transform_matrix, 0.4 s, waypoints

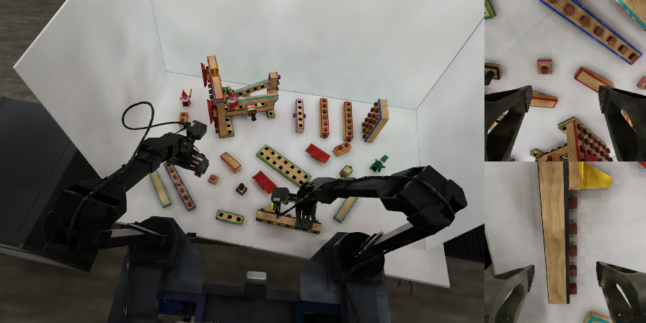R 141 -151 66, -1 0 -100, 99 -17 -1, 68. L 245 225 166, 19 -3 -98, 37 93 4, 68. Camera -197 31 996, 50 3 -87, 7 -100 1
right matrix: 0.172 0.985 -0.009 0.141 0.985 -0.172 -0.002 -0.151 -0.003 -0.008 -1.000 0.066; gripper: 0.068
left matrix: -0.908 0.375 0.186 0.245 0.376 0.926 -0.032 0.225 -0.184 0.041 -0.982 0.166; gripper: 0.068

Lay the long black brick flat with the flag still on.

right matrix: 0.147 0.989 -0.018 0.132 0.989 -0.147 -0.009 -0.143 -0.012 -0.016 -1.000 0.012
